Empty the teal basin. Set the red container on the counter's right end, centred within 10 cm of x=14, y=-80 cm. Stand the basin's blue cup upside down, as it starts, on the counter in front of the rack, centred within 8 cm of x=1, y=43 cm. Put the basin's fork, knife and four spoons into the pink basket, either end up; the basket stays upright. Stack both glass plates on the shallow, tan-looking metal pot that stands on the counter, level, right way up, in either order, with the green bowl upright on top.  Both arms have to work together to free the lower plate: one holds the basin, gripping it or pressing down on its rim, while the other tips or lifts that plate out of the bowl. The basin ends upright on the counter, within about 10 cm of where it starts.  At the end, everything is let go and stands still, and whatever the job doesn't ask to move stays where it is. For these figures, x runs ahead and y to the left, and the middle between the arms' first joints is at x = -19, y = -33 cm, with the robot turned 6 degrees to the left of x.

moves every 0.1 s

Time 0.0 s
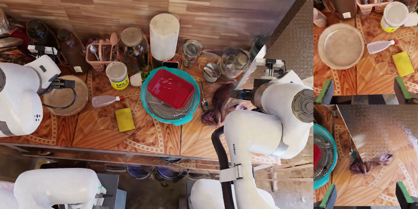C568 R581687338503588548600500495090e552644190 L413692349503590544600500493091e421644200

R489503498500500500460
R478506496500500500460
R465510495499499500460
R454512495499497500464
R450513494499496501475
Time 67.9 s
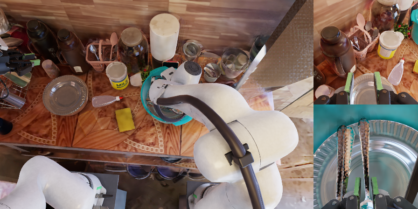C568 R512767362476597502509500600020e548624278 L382699380560558555569497428035e385630236

L500493507505501499500
L498494506504500499500
L497494505503500499500
L497495505503500499500
L497495506503499499500
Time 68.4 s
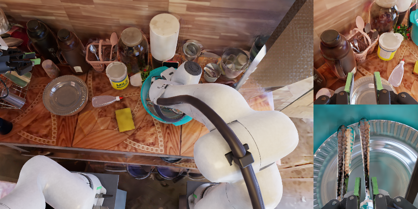C568 R512767362476597502509500600020e548624278 L382698380561557555568499426035e384630237

L497497505
L497498504
L498500503
L498501502
L499502502
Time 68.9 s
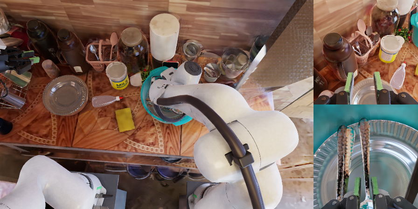C568 R512767362476597502509500600020e548624278 L382697381562555556568500426035e384630237

L499502501
L499502501
L499502501
L499502501
hold
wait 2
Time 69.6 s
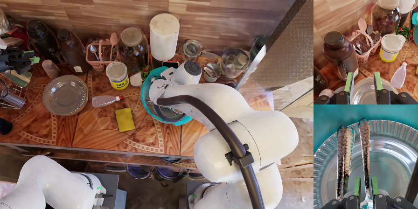C568 R512767362476597502509500600020e548624278 L381697382561556557568500427035e385630237

hold
hold
R500500501500500500480
R500500501500500500480
R500500501500500500484
R500500501500500500492
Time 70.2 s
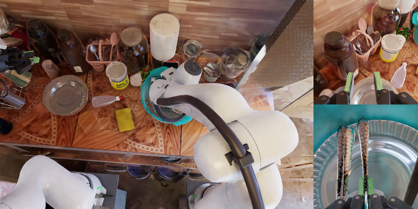C568 R512767362476597502509500600008e548624278 L381697382561556557568500427035e385630237

R500500501500500500492
R500500501500500500492
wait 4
R502491500
R503482499
R503469498
R504459498
R503446498501499499492
R502437498502498498492
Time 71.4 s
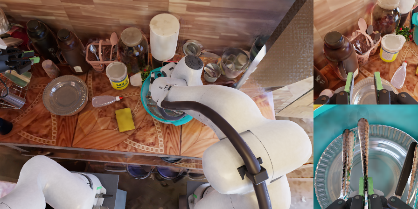C568 R512757362477597502508500600008e552621272 L382697382561556557568500427035e385630237

R497429500506494494492
R493425502510490490492
R488438506513488486492
R484452508514486485492
R482469511514485484492
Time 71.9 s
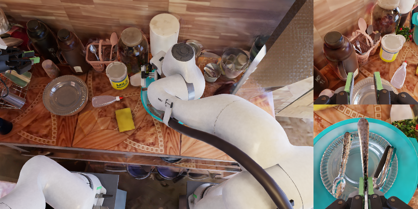C568 R509732364488598513495487599008e560618257 L382697382561556556568500427035e385630237

R483481515513485483492
R483486519513485482492
R482488522514485483492
R481488524514485483492
R480489525514484483492
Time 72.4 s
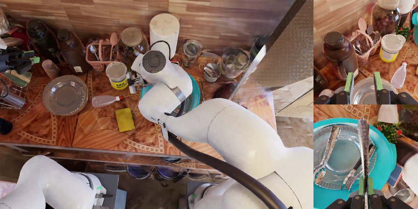C568 R503724368505595531472472592008e558618255 L382697382561556557568500427035e385630237

R478490526515484483492
R477491526515484484492
R475492526514484484492
R474492527514484484492
R471493528514484484492
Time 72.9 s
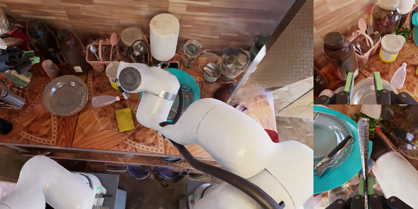C568 R496718375516584552447463576008e555618257 L382697382561556557568500427035e384630237

R470495529513484484492
R466498531513485483492
R464500533513485483492
R459503536513485483492
R455506537513484483492
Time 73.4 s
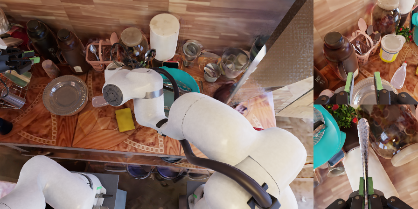C568 R485714385520566573424464554008e549620264 L382697382561556557568500427035e384630237

R452509537513485483492
R450512537512485484492
R459513529509489488492
R459513529509489488492
R458512530510488487492
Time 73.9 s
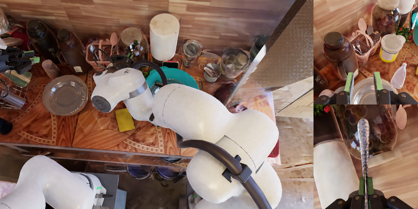C568 R473714394517551584412471536008e541624274 L382697382561556557568500427035e384630237

R464511525508490490492
R461513526508489489492
R458514529509488487492
R464513524508490489492
R461515526508490488492
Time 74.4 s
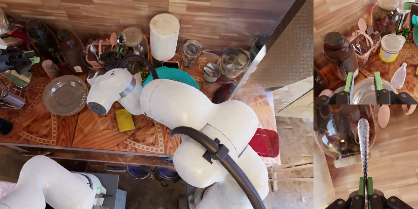C568 R461714402511537592404480520008e534629282 L382697382561556557568500427035e384630237

R461516527508489488492
R464515525507490489492
R467516523506491489492
R471515521506492490492
R473514518505492490492
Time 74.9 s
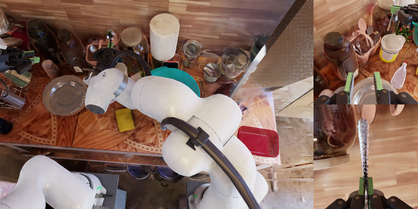C568 R450715410504524597401490507008e528635288 L382697382561556557568500427035e384630237

R476514515504493491492
R480513513503494492492
R484513509502496494492
R485513508501497494492
R486513507501497494492
